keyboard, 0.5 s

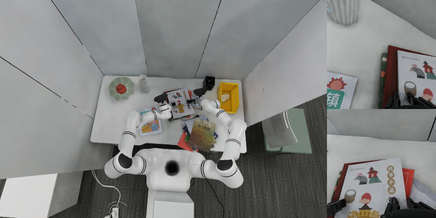R 216 1253 471, -28 86 42, 95 19 26, 21. L 63 1264 436, 16 89 42, 90 -31 32, 17. Camera 1310, 0 95 30, 100 0 0

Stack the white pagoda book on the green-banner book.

R> d2 r24 w1 k1 j2 x2 L> d1 r24 i1 l2 x2
